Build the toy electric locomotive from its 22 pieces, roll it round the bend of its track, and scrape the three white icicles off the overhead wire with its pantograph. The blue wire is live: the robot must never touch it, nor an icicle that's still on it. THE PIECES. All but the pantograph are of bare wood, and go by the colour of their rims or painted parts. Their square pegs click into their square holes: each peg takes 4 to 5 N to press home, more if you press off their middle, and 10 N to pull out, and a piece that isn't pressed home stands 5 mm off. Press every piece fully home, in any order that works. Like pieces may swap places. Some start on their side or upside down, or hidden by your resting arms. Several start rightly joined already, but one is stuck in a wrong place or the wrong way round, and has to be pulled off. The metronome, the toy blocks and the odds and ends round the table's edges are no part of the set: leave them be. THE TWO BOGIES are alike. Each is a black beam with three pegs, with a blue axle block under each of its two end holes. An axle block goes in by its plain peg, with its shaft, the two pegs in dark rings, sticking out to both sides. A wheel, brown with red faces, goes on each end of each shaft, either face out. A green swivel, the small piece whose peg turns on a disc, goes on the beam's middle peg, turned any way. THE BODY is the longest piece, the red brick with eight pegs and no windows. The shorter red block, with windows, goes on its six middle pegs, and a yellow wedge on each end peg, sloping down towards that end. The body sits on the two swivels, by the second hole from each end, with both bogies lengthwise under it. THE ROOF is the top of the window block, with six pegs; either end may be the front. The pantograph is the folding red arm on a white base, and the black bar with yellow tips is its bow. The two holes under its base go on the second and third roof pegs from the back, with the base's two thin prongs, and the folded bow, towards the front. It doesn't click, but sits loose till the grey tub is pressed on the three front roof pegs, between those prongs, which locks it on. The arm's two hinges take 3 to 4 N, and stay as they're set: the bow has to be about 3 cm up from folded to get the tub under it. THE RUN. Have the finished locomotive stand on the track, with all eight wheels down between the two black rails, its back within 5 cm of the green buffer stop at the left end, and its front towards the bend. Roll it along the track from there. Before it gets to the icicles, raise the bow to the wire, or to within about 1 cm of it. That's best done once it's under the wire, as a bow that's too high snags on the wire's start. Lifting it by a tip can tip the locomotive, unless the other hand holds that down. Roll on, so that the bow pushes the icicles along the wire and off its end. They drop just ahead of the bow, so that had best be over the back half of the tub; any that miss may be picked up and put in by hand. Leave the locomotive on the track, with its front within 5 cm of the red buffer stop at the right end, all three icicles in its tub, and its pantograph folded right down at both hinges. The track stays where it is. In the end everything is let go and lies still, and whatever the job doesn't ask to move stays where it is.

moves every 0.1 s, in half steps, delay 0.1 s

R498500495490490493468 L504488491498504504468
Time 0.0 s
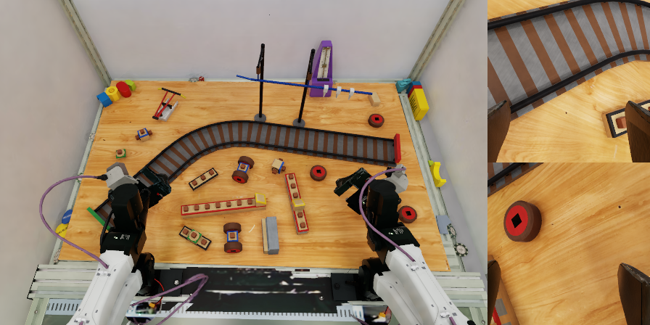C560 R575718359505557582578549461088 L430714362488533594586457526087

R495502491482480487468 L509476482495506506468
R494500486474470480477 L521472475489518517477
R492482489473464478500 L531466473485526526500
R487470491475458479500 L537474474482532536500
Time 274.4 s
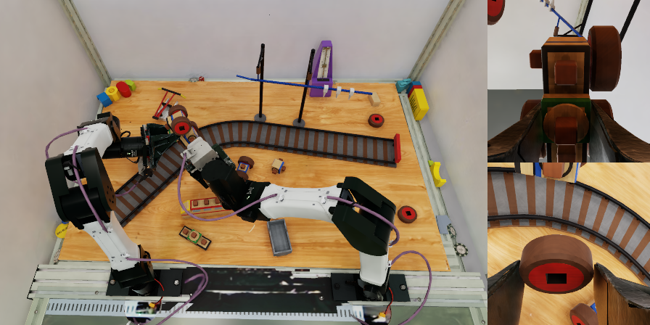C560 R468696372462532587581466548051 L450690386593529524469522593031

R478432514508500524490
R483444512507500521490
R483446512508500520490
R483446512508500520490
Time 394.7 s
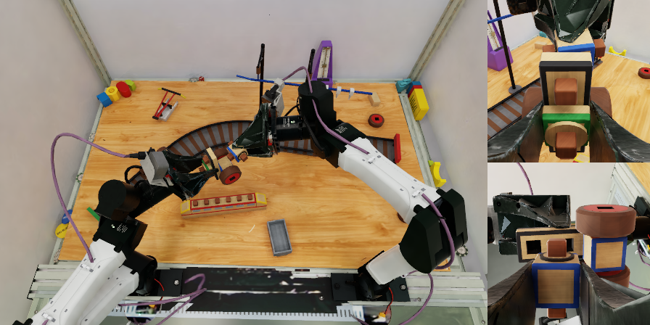C560 R489659356403525498524596511031 L480660341585473544547504412031

R501496494
R501496494
R501496494
R501498494
R501498494
R501498494
R501498494
R501498494
R501498494
R501498494
R501500494
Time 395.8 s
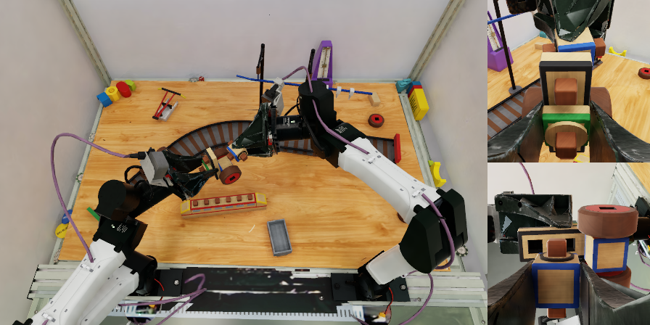C560 R489658356403524497523597512031 L480660341585473544547504412031

hold
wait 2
R495498497
R488494496503502499490
R481490497
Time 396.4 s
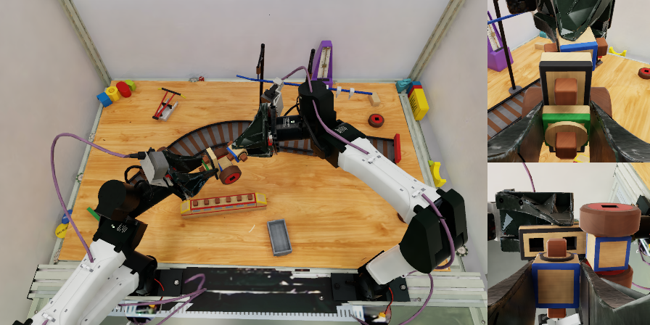C560 R489658355403524496523597512031 L480660341585473544547504412031

R478486500
R479484507504506500490
R479486512503508499490
R481494515501510498490
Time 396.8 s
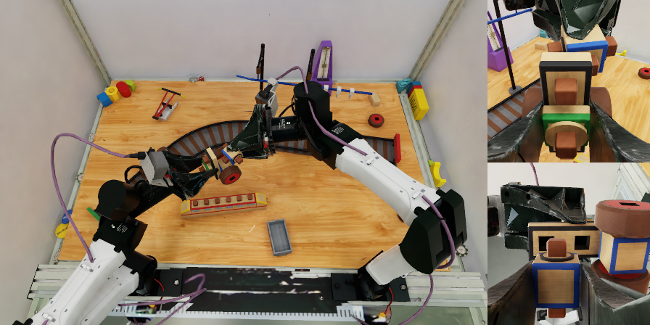C560 R486656352403523494522596515031 L480660341585473544547504412031

R480496517499510497490
R482496518501510498490
R482494518501510498490
R487496518501508498490
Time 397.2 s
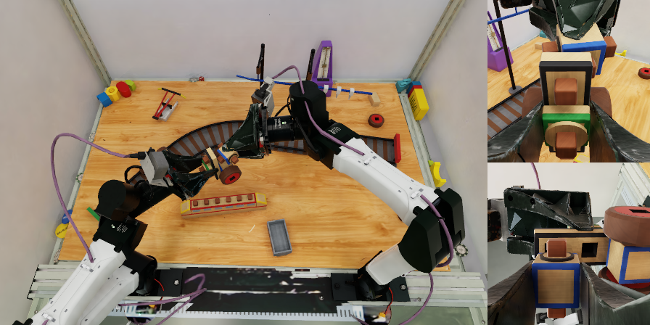C560 R484655352403523495522596516031 L480660341585473544547504412031

R488498514499508497490
R491502513499506497490
R492502512499506497490
R493504510499506497490
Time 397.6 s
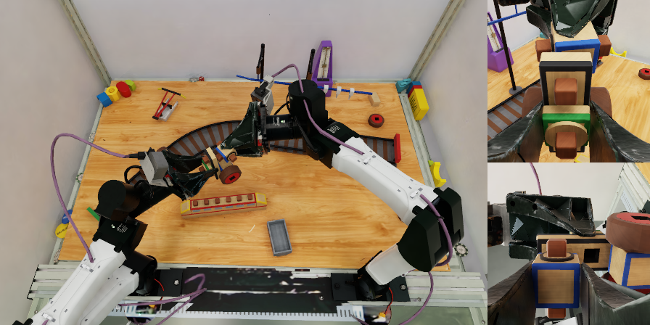C560 R483654353403523496522596516031 L480660341585472544547504412031

R493504510499506497490
R493504510499506497490
R493504510499506497490
R493502510499506497490
R494502508
R494502508
R495504506
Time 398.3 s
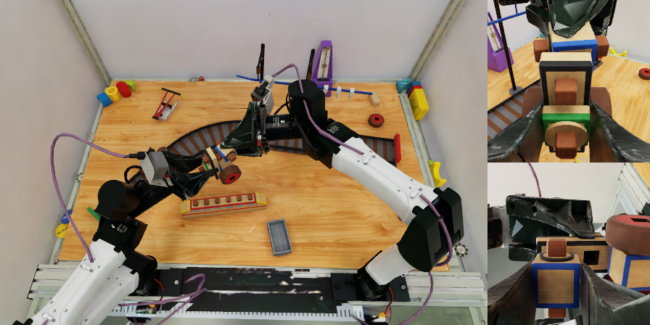C560 R483654353403523497522596516031 L480660341585472544547504412031

R495502506
R495504506
R495504506
R495502506
R495502506
R495504506
R496504507
R496504507
R496504507
R496504507
R496504507
R497504505
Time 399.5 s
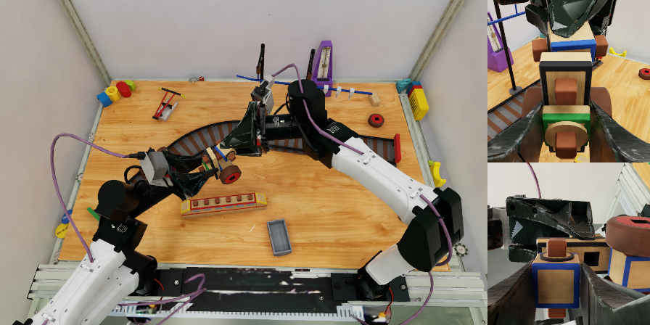C560 R483654353403523498522596516031 L480660341585472544547504412031

R496504503
R499504502
hold
hold
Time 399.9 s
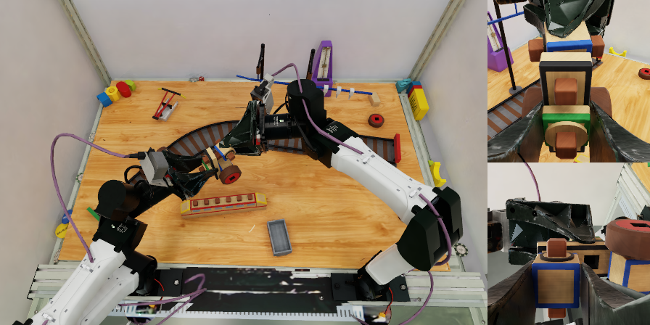C560 R483654354403523499523596516031 L480660341585472544547504412031

R495500502496498498490
R492498503496496500490
R490496506
R493496505
R497492505
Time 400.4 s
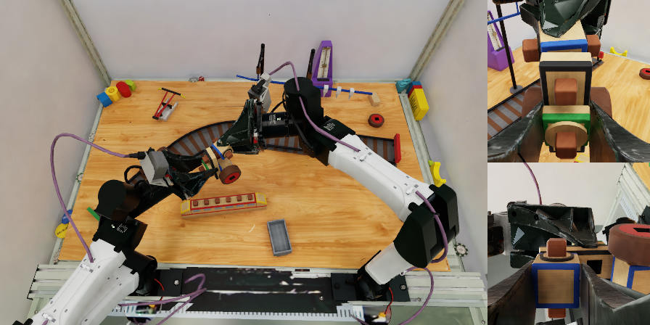C560 R481654355403523498523596515031 L480660342585473545548503412031

R499490506
R500490504
R501492503 L504500497
R499492502 L504502495
